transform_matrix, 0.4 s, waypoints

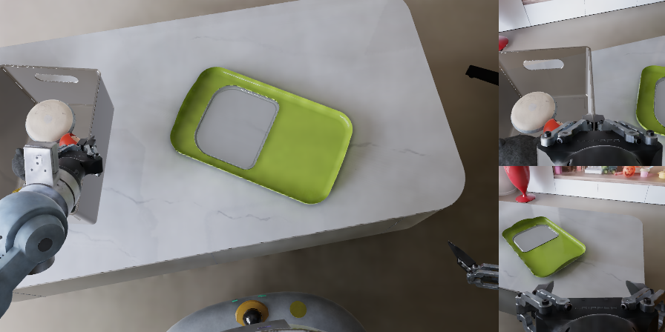R 195 -385 242, 78 23 -59, 27 -96 -1, 104. L 494 228 181, 69 -13 -71, -24 -97 -6, 3. Camera 117 2 1016, 31 -6 -95, -19 -98 0
right matrix: 0.570 0.272 0.775 0.195 0.150 -0.962 0.226 -0.385 0.808 -0.012 -0.590 0.242; gripper: 0.104
left matrix: 0.679 -0.243 0.693 0.494 -0.215 -0.968 -0.129 0.228 0.702 -0.062 -0.709 0.181; gripper: 0.003

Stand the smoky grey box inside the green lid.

right matrix: 0.572 0.271 0.774 0.195 0.151 -0.962 0.226 -0.385 0.806 -0.012 -0.591 0.242
left matrix: 0.533 -0.611 0.586 0.459 -0.469 -0.789 -0.396 0.149 0.704 -0.064 -0.707 0.183; gripper: 0.000
